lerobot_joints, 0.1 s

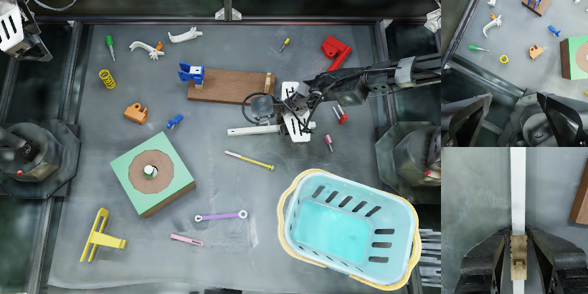R joints -19 5 42 11 29 -35, 93 -141 13, -1 25 -97, 99 11 1, 18. L joints 63 -39 25 -8 91 33, 158 361 281, 12 -23 -97, -88 -47 1, 61. Camera -248 -5 862, 32 2 -95, 2 -100 -2
{"right_j1.pos": -19.4, "right_j2.pos": 5.3, "right_j3.pos": 41.6, "right_j4.pos": 11.5, "right_j5.pos": 29.2, "right_j6.pos": -34.7, "right_grip.pos": 30, "left_j1.pos": 63.1, "left_j2.pos": -39.1, "left_j3.pos": 24.8, "left_j4.pos": -8.3, "left_j5.pos": 91.4, "left_j6.pos": 33.4, "left_grip.pos": 99}

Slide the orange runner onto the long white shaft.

{"right_j1.pos": -19.9, "right_j2.pos": 1.5, "right_j3.pos": 40.0, "right_j4.pos": 10.0, "right_j5.pos": 34.3, "right_j6.pos": -32.7, "right_grip.pos": 0, "left_j1.pos": 58.8, "left_j2.pos": -35.3, "left_j3.pos": 26.9, "left_j4.pos": -7.5, "left_j5.pos": 87.4, "left_j6.pos": 36.9, "left_grip.pos": 100}
